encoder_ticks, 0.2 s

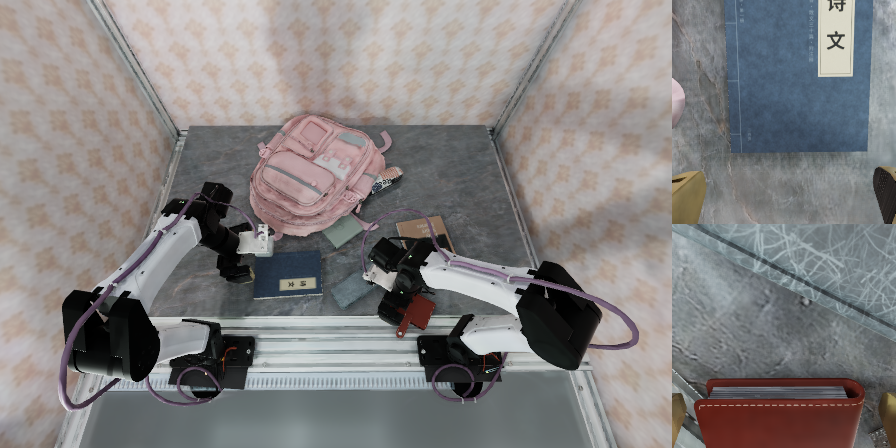R joints 48 78 38 -50 1 -12, 127 -167 13, -1 -1 -100, 86 -51 0, 97. L joints -5 75 53 -64 19 78, 206 212 97, 2 -33 -94, -100 -6 0, 84. Camera -114 0 849, 49 0 -87, -1 -100 0
2591,2931,2479,1474,2055,1914,97,1987,2901,2652,1325,2268,2939,84

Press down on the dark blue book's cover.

2595,2939,2489,1483,2056,1919,97,1987,2901,2652,1325,2268,2939,84
